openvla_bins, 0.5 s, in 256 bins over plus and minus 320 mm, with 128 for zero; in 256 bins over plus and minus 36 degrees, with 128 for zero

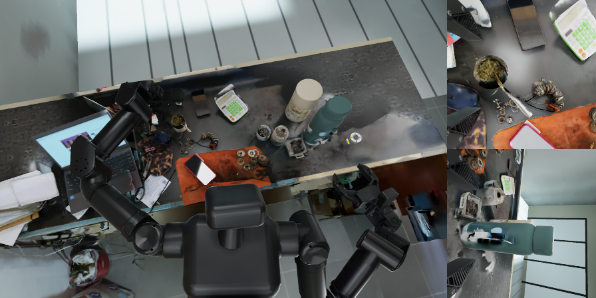R 467 69 1004, -35 -76 55, 93 -34 12, 103. L -227 -142 1180, 26 33 91, -7 94 -33, 103. Camera 1186, -1 -32 -95

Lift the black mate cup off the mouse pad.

128 128 128 128 128 128 255 132 131 138 129 130 132 254
